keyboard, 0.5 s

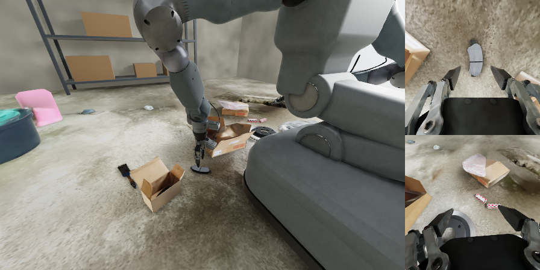R 534 349 1136, -50 62 60, 75 -3 66, 101. L -11 508 629, 1 100 0, -30 0 -95, 69. Camera 569, 0 48 88, 100 0 0

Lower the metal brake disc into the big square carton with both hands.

L> r18 z32
